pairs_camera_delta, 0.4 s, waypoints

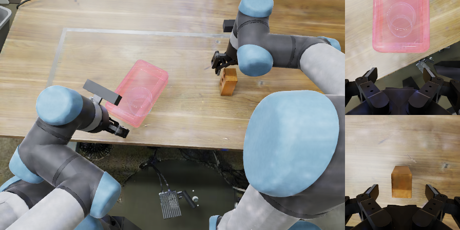R 194 -140 929, -1 42 91, 100 -3 3, 85. L -179 26 819, 14 16 98, 88 44 -20, 85. Camera 896, 2 -42 -91

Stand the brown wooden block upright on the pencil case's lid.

R: position x=+0 y=+12 z=+24 rotation rx=-0.3 ry=-0.2 rz=+0.4 grip=+1 | L: position x=+0 y=+0 z=+0 grip=+1
